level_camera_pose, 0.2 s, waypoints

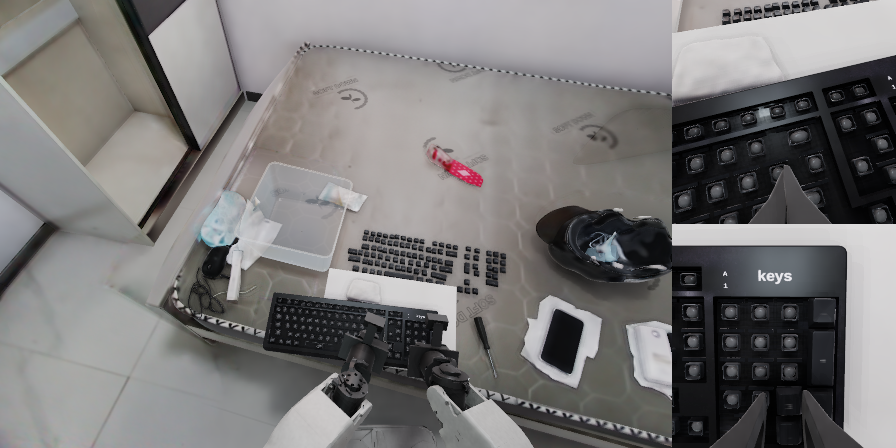R 215 827 171, 6 86 51, 99 0 -12, 22. L 91 836 216, 30 62 73, 92 0 -38, 0. Base. Camera 970, 1 84 54, 100 -1 0
R554707293506586551599500488022 L523709304530562573592500462000 B500500500

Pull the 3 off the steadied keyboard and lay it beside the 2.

R554708292506586551599500488021
